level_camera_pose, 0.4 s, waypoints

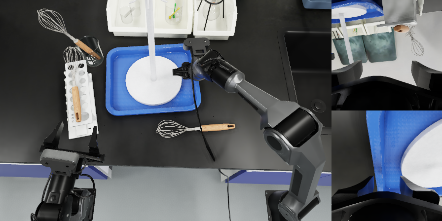R 100 738 468, -8 89 46, -100 -4 -8, 45. L -240 647 226, 11 4 99, -99 -12 11, 86. Camera 807, 1 92 40, 100 -1 0
R525685367492589546400496492045 L440662306511504599401488511086

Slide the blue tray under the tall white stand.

R528686367497589544400500492044
